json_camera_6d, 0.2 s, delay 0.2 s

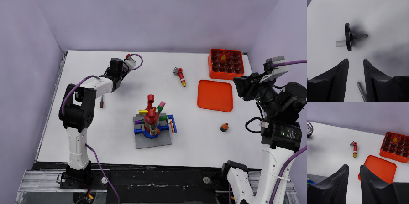R 294 -79 704, -31 -75 58, 95 -22 22, 17. L -212 -145 1127, -7 -38 92, 74 61 30, 23. Camera 965, 0 -51 -86
{"right": {"position": [0.294, -0.079, 0.704], "rotation": [0.042, -0.622, -0.782, 0.951, -0.215, 0.222], "gripper": 0.017}, "left": {"position": [-0.212, -0.145, 1.127], "rotation": [0.674, -0.700, -0.236, 0.736, 0.606, 0.301], "gripper": 0.023}}

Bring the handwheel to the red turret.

{"right": {"position": [0.294, -0.079, 0.704], "rotation": [0.042, -0.622, -0.782, 0.951, -0.215, 0.222], "gripper": 0.017}, "left": {"position": [-0.217, -0.158, 1.129], "rotation": [0.652, -0.716, -0.249, 0.751, 0.563, 0.344], "gripper": 0.022}}
